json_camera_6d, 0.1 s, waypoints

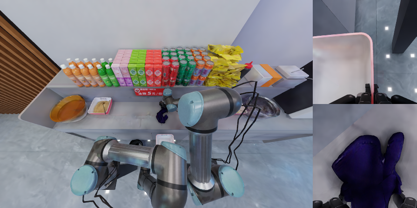R 93 65 990, 0 54 84, 77 54 -35, 78. L 94 514 908, 26 33 91, 0 94 -34, 6. Camera 877, 0 -54 -84
{"right": {"position": [0.093, 0.065, 0.990], "rotation": [0.641, -0.646, 0.414, 0.767, 0.540, -0.345], "gripper": 0.078}, "left": {"position": [0.094, 0.514, 0.908], "rotation": [0.967, -0.087, -0.240, 0.001, 0.941, -0.338], "gripper": 0.006}}

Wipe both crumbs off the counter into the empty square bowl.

{"right": {"position": [0.093, 0.065, 0.990], "rotation": [0.638, -0.646, 0.419, 0.770, 0.536, -0.346], "gripper": 0.078}, "left": {"position": [0.078, 0.487, 0.933], "rotation": [0.965, -0.088, -0.246, 0.001, 0.942, -0.335], "gripper": 0.000}}
